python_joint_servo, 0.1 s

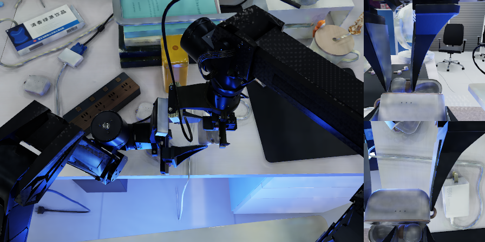R joints 34 102 96 -81 -2 -50, 280 -112 135, -1 4 -100, 99 -11 -2, 23. L joints -37 129 50 93 58 -10, 269 -86 106, -9 -99 12, -100 9 1, 59. Camera 21 -2 688, 43 -7 -90, -11 -99 3
right.servo_j([0.589, 1.781, 1.670, -1.406, -0.038, -0.865])
right.gripper.move(0.023)
left.servo_j([-0.650, 2.259, 0.877, 1.626, 1.008, -0.172])
left.gripper.move(0.059)

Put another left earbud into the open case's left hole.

right.servo_j([0.589, 1.781, 1.670, -1.405, -0.038, -0.864])
right.gripper.move(0.019)
left.gripper.move(0.019)
